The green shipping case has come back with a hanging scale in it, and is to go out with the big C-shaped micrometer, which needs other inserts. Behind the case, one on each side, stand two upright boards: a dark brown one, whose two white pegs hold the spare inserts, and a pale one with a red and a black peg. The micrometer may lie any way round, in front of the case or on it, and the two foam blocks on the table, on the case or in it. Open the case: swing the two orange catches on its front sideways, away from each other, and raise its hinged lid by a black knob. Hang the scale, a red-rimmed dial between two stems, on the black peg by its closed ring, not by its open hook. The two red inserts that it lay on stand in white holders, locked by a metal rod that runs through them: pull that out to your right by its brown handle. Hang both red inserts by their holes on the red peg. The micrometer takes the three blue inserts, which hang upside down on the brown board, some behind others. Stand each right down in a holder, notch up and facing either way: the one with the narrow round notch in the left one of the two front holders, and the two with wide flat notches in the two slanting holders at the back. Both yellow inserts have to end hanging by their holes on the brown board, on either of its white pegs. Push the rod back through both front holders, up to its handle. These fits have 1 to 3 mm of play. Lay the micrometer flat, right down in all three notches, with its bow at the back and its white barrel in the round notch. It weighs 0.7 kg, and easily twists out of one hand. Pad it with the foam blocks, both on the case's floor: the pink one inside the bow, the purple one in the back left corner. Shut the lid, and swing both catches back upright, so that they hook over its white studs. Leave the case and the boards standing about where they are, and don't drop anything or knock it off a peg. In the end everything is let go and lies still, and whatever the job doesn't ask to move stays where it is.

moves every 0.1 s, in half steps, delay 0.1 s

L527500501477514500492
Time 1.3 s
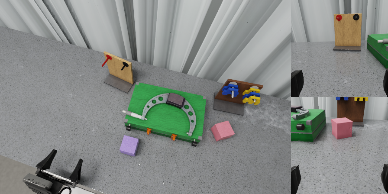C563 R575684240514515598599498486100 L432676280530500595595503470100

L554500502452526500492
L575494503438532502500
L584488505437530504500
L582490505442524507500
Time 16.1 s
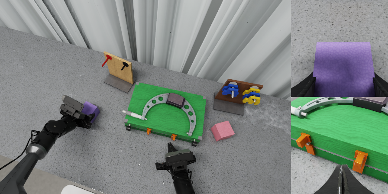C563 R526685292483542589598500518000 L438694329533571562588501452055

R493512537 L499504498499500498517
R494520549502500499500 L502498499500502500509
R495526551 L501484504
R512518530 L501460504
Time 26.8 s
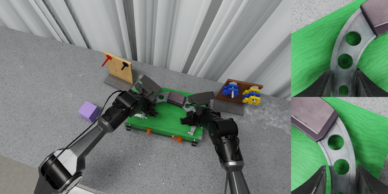C563 R550677320490584553598500519035 L508676332539583539571500430030

R500466508510500499490 L499468504507500496490
R500472506510500499490 L499474504505500497490
R499476504508500500490 L499480502
R499482504506500500490 L498484501
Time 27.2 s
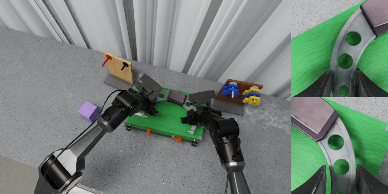C563 R551675321490583554598499519035 L508673333539582541571501430030

R499490502 L498490501
R499494502 L498496501
R499498502
hold
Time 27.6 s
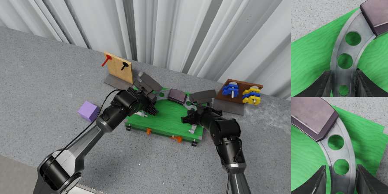C563 R550673321490582556598499519035 L508672333540582542571501430030

hold
hold
hold
R500502494 L501502489
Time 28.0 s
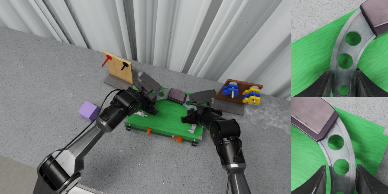C563 R550673321490582556598499520035 L508671333540581542571501430030

R500502485 L501504481
R501504465498498501490 L502504460500498500490
R505504449498496501490 L502504446500496500490
R507506432 L501506427500494500490
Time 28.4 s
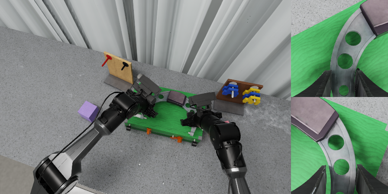C563 R550673319490582557598499520035 L507671330540582542571501430030

R507506424498496501490 L501506417500494500490
R506508420498496499490 L502508413500492500490
R506510420498494501490 L502510413500492500490
R504514420 L500512413501492502490
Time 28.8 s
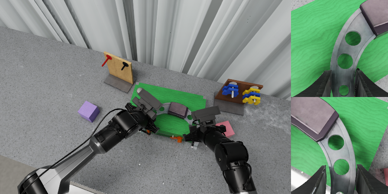C563 R550671304488581557597498523035 L507670314539582543573501432030

R504518420496494501490 L499516411499492502490
R504522420494496500490 L500518413499492502490
R502524421494496500490 L498520414499492504490
R500526421492496500490 L496520416502492506490
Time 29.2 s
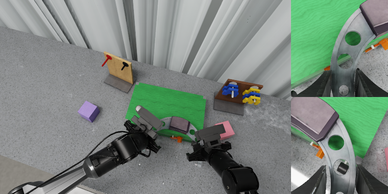C563 R551670291487581558596497526035 L507670300539581544575500434030

R500528421492496502490 L496522416502492506490
R499534426490496501490 L493526421500490508490
R496538431488496501490 L493530425499490511490
R494550448486496502490 L491540442501490510490
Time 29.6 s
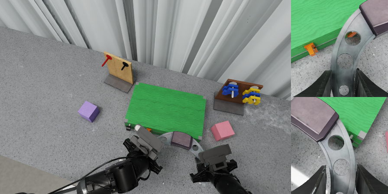C563 R552669275486579560596496529035 L508669283540580545576498436030

R496562460484496502490 L491550457501492512490
R494574479484498502490 L490564478501492512490
R497580495486500502490 L493570496503494512490
R497584505488502501490 L495574505505496511490
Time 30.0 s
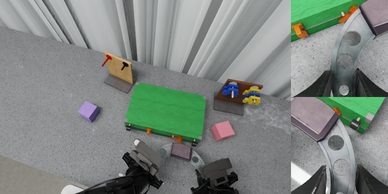C563 R551672267484579559595496531035 L507672274539581544578497437030

R498586509488502501490 L496574509505496511490
R498588509486502502490 L497576511503496512490
R500590506486502502490 L497580511503496512490
R500594506484502500490 L497584511504496514490
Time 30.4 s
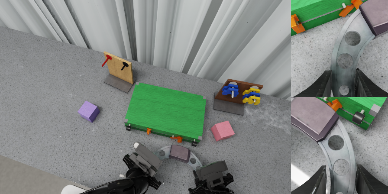C563 R551681267484578560595496531035 L507680274540580545578497437029

R500596506484502500490 L496586509504496514490
R499596504484502502490 L494586510504496514490
R497600503482502503490 L494588510502496514490
R499600502482502503490 L494588508502496514490
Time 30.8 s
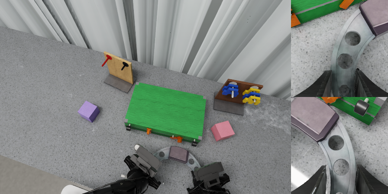C563 R551689268484578561595495532035 L507689274540580546578497438029

R498598501482502503490 L494586508502496514490
R498592501482502503490 L494580510504496514490
R498586499482504503490 L494574508504496514490
R497576497482504503490 L494564508504498514490
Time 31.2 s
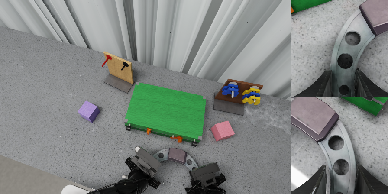C563 R551696268483578561595495532035 L507696274539580546579497438029

R497568495482504503490 L491556506504498514490
R495558495482502503490 L491546505502498514490
R494554493482502503490 L490544503499496513490
R494552493482500501490 L490544501499496513490
